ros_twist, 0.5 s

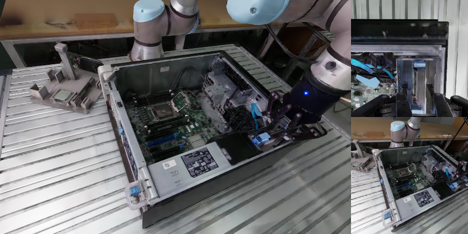R 606 120 169, -2 0 -100, 100 1 -2, 32. Camera 718 -260 499, -55 37 -75, 42 90 14

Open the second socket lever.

twist: {linear: {x: -0.074, y: -0.068, z: 0.059}, angular: {x: 0.00, y: 0.00, z: 0.00}}
gripper: {position: 0.032}
